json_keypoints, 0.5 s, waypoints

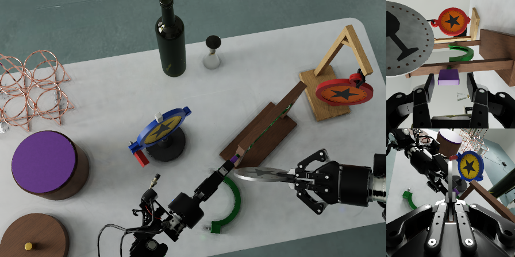R 312 -170 229, 32 83 -46, 92 -14 37, 7. L 367 -71 127, 61 -79 0, 6 5 -100, 53. Camera 202 34 1011, 29 -4 -96, -14 -99 0
{"right": {"points": [274.2, -269.3, 283.8, 299.8, -167.8, 223.8, 324.5, -171.7, 233.7]}, "left": {"points": [293.7, 23.9, 127.7, 369.7, -68.8, 90.6, 365.1, -72.8, 163.7]}}

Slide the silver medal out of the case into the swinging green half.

{"right": {"points": [274.4, -285.0, 279.9, 307.3, -187.4, 217.5, 324.8, -189.2, 227.0]}, "left": {"points": [300.9, 17.3, 128.5, 376.8, -75.7, 91.2, 371.4, -80.0, 165.3]}}
